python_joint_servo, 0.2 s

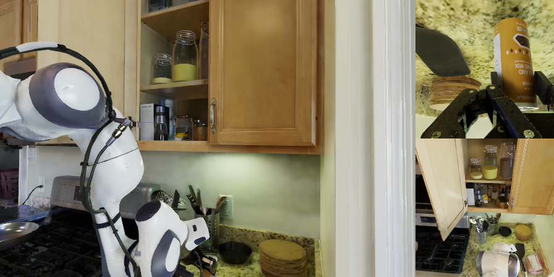R joints 2 42 -14 -122 -11 208 19, 696 -124 101, 68 -15 -72, 20 98 -1, 46. Camera 18 -440 512, 91 42 1, 42 -91 1
arm.servo_j([0.029, 0.737, -0.245, -2.137, -0.192, 3.632, 0.325])
arm.gripper.move(0.046)

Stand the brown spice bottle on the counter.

arm.servo_j([0.011, 0.815, -0.238, -2.063, -0.174, 3.665, 0.336])
arm.gripper.move(0.007)
